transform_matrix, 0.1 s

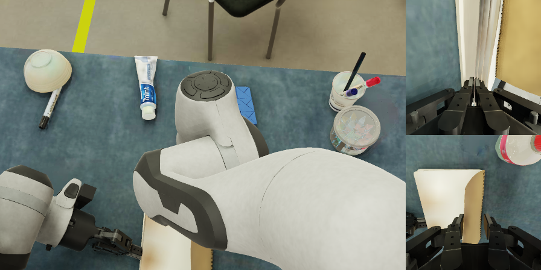R 302 -54 130, -21 0 -98, 2 -100 0, 30. L 223 77 25, -21 -86 -47, 0 -48 88, 1. Camera 48 -63 1008, 41 2 -91, 4 -100 0
right matrix: 0.977 0.020 -0.211 0.302 0.021 -1.000 0.000 -0.054 -0.211 -0.005 -0.977 0.130; gripper: 0.030
left matrix: 0.979 -0.004 -0.205 0.223 -0.182 -0.480 -0.858 0.077 -0.095 0.877 -0.470 0.025; gripper: 0.001

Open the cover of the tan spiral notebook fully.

right matrix: 0.978 0.012 -0.209 0.293 0.033 -0.995 0.094 -0.102 -0.207 -0.098 -0.973 0.135
left matrix: 0.977 0.004 -0.211 0.226 -0.183 -0.485 -0.855 0.077 -0.106 0.875 -0.473 0.013; gripper: 0.000
